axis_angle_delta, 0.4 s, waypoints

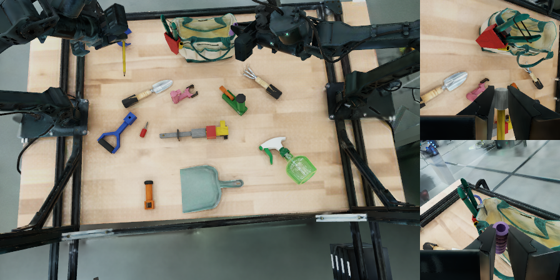R 148 -85 251, 55 74 -39, 68 -66 -31, 9. L 123 216 275, 25 -56 -79, 1 -81 58, 10. Camera -319 11 986, 22 -1 -98, -6 -100 -1

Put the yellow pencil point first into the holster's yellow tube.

right position: -7.5 7.5 3.8; rotation: 0.40 -0.05 0.91 22.3; gripper: 0.0
left position: -3.5 -7.9 8.0; rotation: -0.43 -0.56 -0.71 42.0; gripper: 0.0
